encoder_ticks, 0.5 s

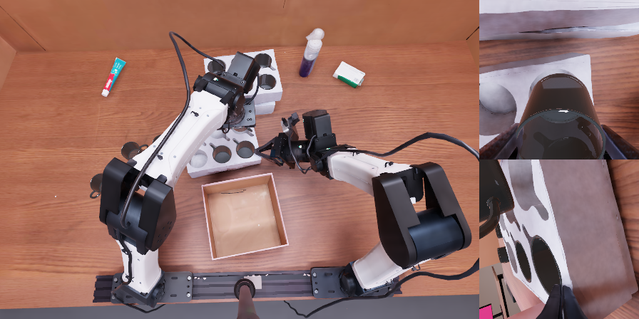R joints 15 105 48 6 -49 44, 342 -33 67, 21 83 -52, -10 -51 -85, 0. L joints -29 118 102 -56 0 -31, 411 26 126, 27 -14 -95, 1 -99 15, 50. Camera 64 30 795, 33 -1 -94, -2 -100 0
2213,3247,2589,2115,1489,2549,0,1723,3393,3205,1410,2044,1700,50

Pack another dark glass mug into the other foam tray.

2215,3252,2582,2097,1501,2552,0,1721,3409,3197,1414,2039,1705,37
